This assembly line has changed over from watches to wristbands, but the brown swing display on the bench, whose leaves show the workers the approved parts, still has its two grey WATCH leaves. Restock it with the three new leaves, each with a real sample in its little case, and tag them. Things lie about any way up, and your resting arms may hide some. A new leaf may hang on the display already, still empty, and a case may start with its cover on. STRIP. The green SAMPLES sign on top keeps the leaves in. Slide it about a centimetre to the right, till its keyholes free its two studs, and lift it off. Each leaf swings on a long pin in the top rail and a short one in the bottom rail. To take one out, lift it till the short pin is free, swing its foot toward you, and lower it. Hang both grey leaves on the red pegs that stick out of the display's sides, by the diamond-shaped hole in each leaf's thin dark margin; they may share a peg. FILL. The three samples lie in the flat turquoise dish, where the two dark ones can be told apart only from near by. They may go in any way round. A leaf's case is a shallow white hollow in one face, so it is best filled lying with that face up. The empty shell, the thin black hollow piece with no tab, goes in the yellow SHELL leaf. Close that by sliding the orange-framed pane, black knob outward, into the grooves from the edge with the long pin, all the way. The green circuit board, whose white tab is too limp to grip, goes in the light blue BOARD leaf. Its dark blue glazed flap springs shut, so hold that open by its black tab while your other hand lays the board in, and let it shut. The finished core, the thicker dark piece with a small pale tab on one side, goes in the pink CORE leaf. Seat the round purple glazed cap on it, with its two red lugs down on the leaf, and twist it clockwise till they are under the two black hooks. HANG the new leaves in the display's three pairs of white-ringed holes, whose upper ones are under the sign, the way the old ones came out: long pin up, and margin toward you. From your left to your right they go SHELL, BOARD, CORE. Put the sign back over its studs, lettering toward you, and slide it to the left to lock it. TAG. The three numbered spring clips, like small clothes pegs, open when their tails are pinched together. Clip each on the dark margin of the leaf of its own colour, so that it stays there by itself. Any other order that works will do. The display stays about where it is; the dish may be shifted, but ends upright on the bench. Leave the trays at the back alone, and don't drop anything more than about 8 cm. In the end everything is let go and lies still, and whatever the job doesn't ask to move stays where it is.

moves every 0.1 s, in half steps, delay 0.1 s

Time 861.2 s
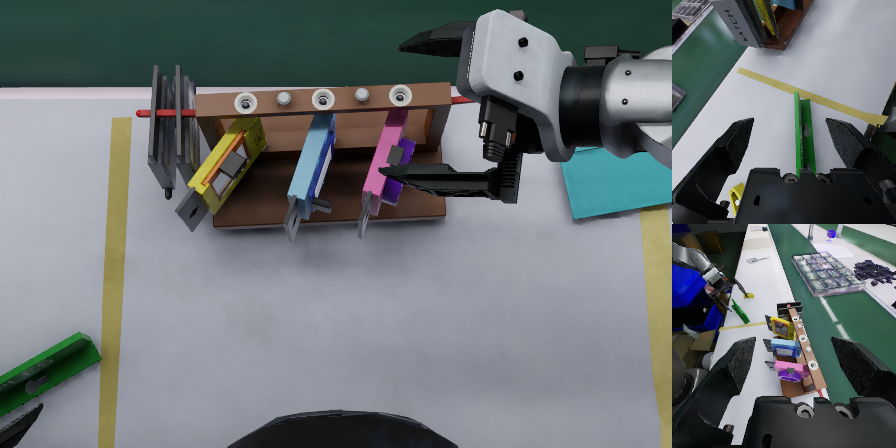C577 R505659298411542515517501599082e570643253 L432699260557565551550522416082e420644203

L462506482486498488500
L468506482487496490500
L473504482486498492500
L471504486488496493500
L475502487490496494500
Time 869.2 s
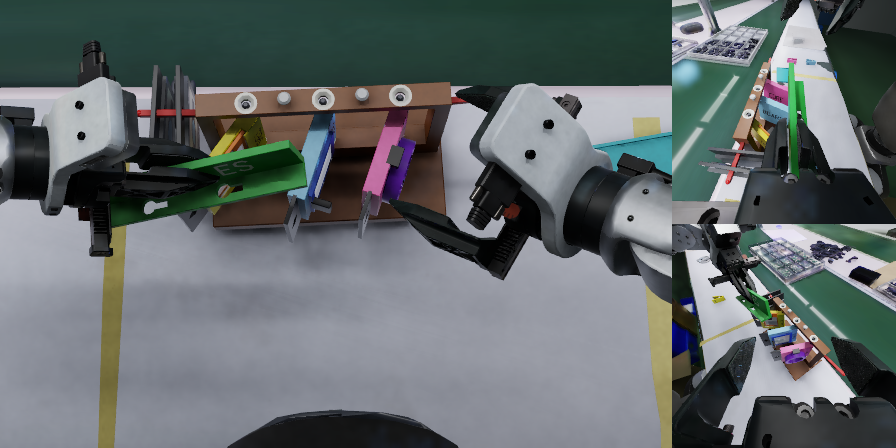C577 R511660292425548546553501585082e577637240 L479670293589544506510493401006e424655247

L539478531501502507496
L540482534502502512496
L548478540505504515496
L564472549506508518496
L541486537503504514496
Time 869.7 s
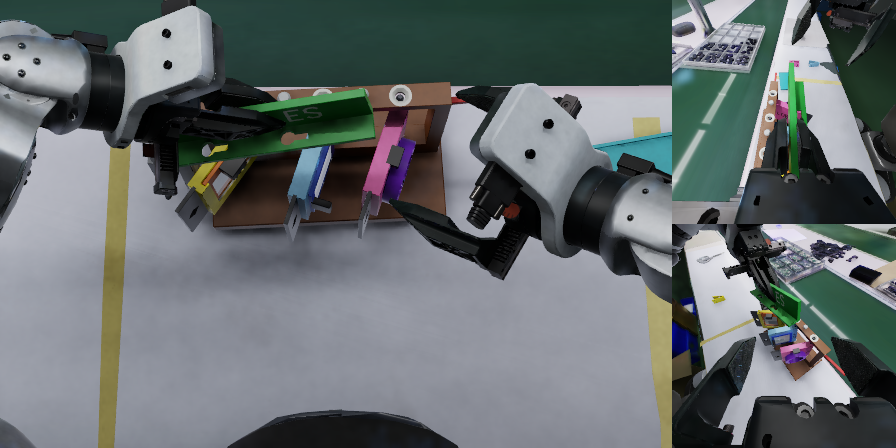C577 R511660292425548546553501585082e577638240 L491665301586552502506494400006e434652259

L537500537502502516496
L537504535502502516496
L545502536504504517496
L536500533505502515496
L530498528505502513496
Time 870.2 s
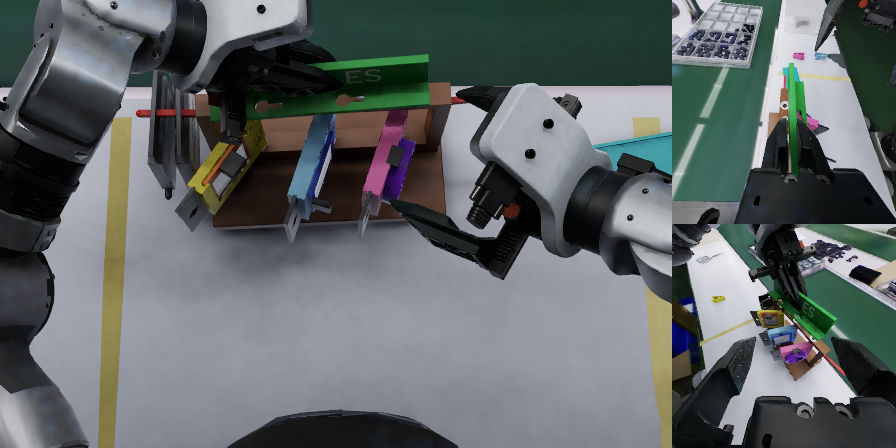C577 R511660292425548546553501585082e577638240 L500668308579561500505493400006e444649267

L518492519505502509496
L511496511507502505496
L506498507506502500496
L509498504506504500496
L512498503506504500496
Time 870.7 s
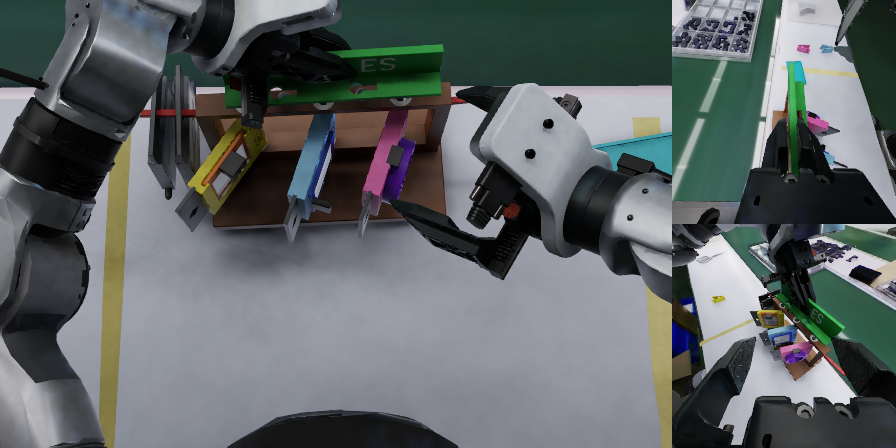C577 R511660292425548546553501585082e577638240 L501671310577564499506492400006e449648269

L509496504508504501496
L510494502507502499496e500488500
L510494502507502499496e500486500
L511492500505504498496
Re500512504 L513486501507506499496
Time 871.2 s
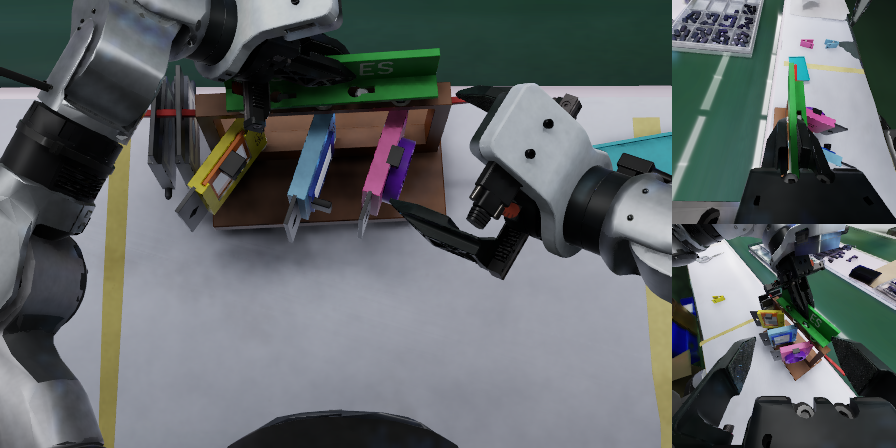C577 R511660292425548546553501585082e577638240 L501674311576565501506493400006e448649269

Re500512504 L511486500504504500496
L511486500
R502494501 L511486500
L509486499
L509486499
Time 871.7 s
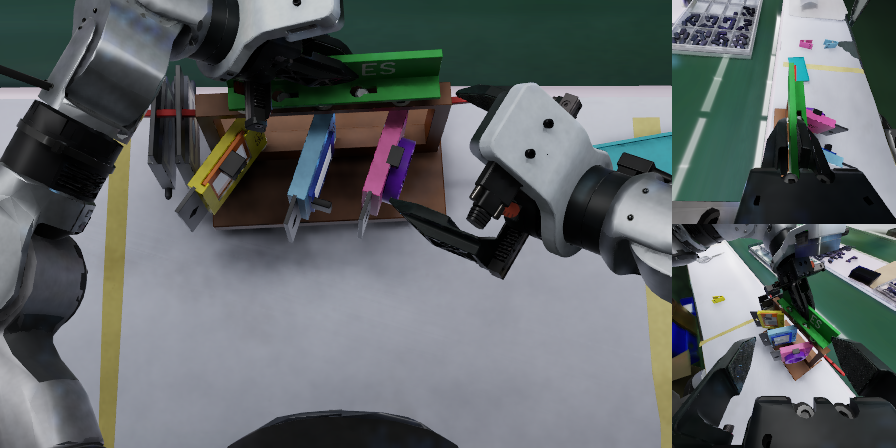C577 R511660292425548546553501585082e577639240 L501674311576565500506494400006e449648269

L506486500
L506486500
L504490502
L502494501
hold
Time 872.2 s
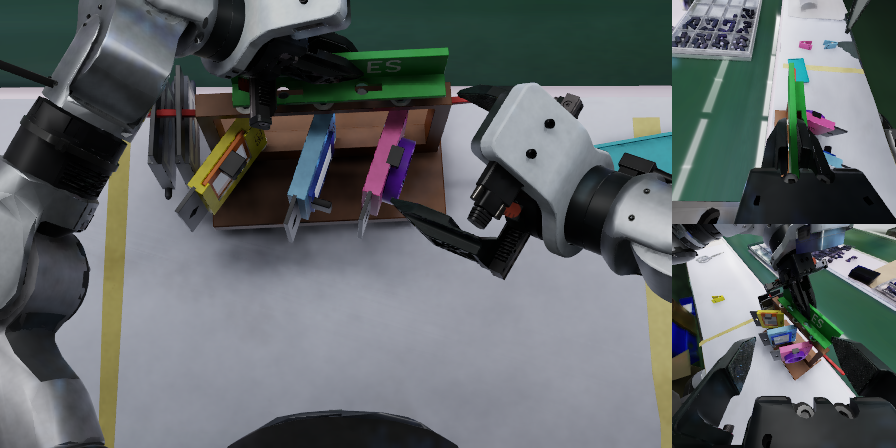C577 R511660292425548546553501585082e577639240 L502673311576565500505495400006e449648269

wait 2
L498502499501500498505
L497506497499500497500
L497506497
L496506500
L497508501
L497510501
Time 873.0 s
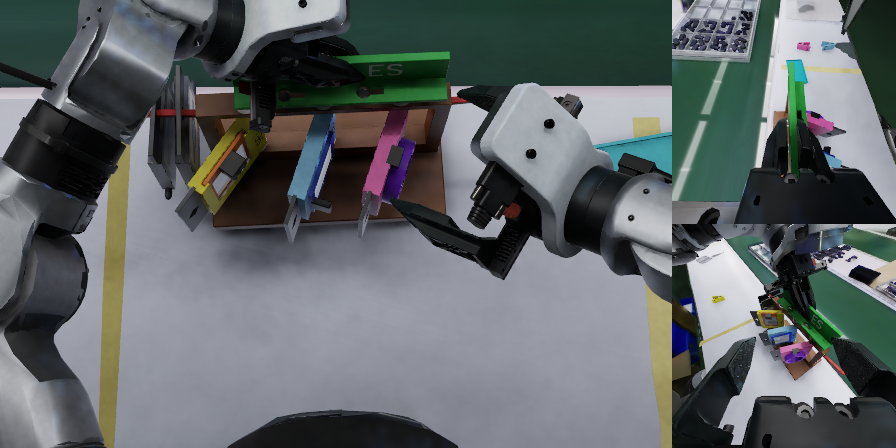C577 R511660292425548546553501585082e577639240 L502673310577564499504495400006e449648269

L497514501
L497514501
L497514501
L498514499
L498512499
